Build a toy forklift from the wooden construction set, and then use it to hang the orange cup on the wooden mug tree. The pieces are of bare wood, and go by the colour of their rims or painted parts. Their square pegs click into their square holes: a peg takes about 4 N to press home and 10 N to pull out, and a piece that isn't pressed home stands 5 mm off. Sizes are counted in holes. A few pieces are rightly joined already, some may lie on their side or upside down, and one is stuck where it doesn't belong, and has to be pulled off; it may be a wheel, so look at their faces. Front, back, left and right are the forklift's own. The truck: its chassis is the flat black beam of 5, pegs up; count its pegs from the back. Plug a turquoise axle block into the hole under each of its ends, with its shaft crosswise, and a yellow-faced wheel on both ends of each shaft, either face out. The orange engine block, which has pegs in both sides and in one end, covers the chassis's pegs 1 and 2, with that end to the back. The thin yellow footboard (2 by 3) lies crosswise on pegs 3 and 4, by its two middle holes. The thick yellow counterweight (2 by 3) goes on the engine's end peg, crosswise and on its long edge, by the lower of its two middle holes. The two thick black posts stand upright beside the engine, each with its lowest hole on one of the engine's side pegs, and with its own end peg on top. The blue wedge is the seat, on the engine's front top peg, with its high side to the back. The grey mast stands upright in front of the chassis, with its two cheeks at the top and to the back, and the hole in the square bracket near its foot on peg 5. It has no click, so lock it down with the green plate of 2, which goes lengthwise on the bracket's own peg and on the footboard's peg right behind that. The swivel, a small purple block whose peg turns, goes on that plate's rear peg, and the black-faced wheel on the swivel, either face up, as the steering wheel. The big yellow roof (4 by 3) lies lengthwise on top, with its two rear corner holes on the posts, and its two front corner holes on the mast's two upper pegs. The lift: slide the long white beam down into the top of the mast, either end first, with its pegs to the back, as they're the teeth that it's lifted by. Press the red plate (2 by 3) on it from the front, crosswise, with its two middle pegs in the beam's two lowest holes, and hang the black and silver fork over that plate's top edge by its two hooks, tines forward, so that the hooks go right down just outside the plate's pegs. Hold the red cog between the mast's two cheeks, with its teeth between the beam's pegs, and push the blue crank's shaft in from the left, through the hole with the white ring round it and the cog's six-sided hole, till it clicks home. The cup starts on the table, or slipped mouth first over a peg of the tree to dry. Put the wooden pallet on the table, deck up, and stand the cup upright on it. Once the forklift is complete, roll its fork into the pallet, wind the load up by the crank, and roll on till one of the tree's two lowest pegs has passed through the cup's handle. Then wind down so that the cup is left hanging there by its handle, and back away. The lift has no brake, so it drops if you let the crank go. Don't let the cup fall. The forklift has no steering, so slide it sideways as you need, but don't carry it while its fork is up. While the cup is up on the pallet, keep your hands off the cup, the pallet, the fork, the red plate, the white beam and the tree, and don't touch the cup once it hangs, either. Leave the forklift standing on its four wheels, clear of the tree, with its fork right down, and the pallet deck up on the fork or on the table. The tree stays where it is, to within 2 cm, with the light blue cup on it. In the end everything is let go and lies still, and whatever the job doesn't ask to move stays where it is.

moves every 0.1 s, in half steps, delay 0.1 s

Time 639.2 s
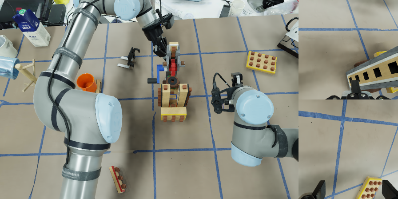C565 R577667333523580556484447583084 L513671373543576451474459413000

hold
R502500504
R506500512498496498500
R514502524496490494500
R524506538492482488500
R535510552488474484500
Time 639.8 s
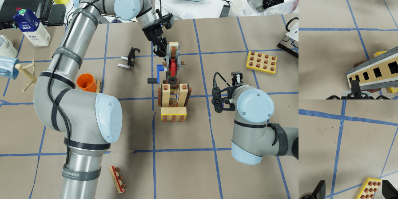C565 R578667335523580555482448583084 L513672373543576451474459413000

R547514566486468480500
R559516577484462476500
R571520587482456474500
R581522595480450472500
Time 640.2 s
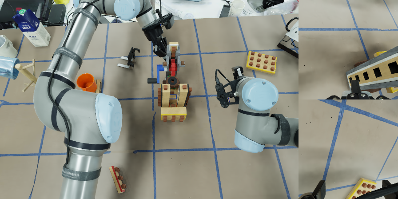C565 R583669342523581554468454583084 L513672373543576451474459413000

R591526601478446470500
R601530603478442468500
R609532603478440468500
R615534601478440468500
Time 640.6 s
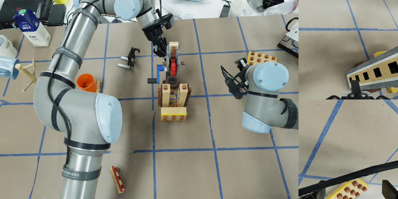C565 R594672354521583551445467577084 L513672373543576451474459413000

R619536597478440470500
R621538591480442470500
R619538583482442472500
R617536575484446474500
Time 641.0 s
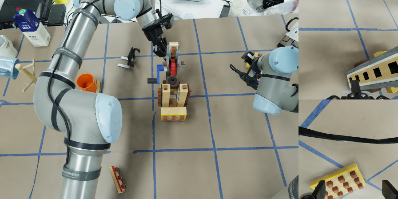C565 R608676366519585549424482562084 L513672373543576451474459413000

R609534565486450476500
R601532555488456480500
R586528545490462482500
R570524535492468486500
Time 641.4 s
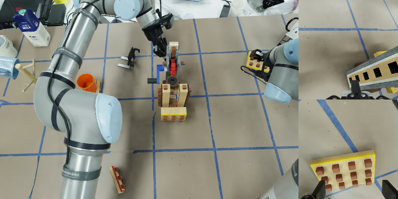C565 R621680374518586548411493545084 L513672373543576451474459413000

R552518525494478490500
R532512516496486494500
R518506508498492496500
R508504504
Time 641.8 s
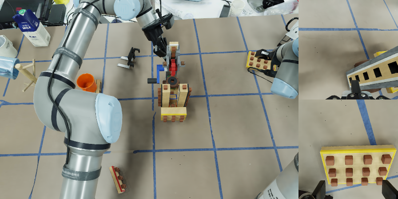C565 R628682378517587547407499536084 L513672373543576451474459413000

R504502502
hold
hold
hold
